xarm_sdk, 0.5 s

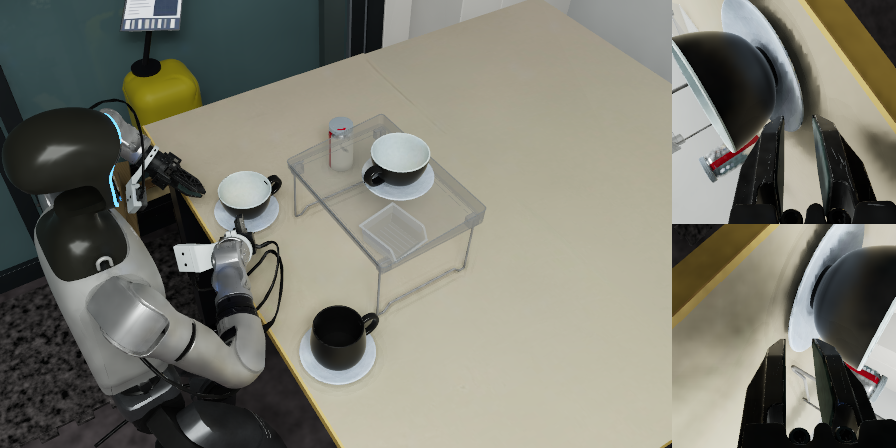R 262 109 40, 41 71 -58, 13 58 80, 15. L 241 262 40, 57 -59 -58, -28 52 -80, 16. Camera -50 -730 1020, 36 58 -73, 85 -52 1
right.set_servo_cartesian([261.9, 108.6, 40.3, 125.9, 8.3, 156.1])
right.set_gripper_position(158)
left.set_servo_cartesian([240.7, 262.2, 39.8, -125.9, 7.5, -141.4])
left.set_gripper_position(166)

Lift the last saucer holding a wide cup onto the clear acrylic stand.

right.set_servo_cartesian([271.8, 125.5, 18.3, 125.8, 8.1, 156.1])
right.set_gripper_position(152)
left.set_servo_cartesian([254.6, 249.2, 20.0, -125.8, 7.5, -141.4])
left.set_gripper_position(162)
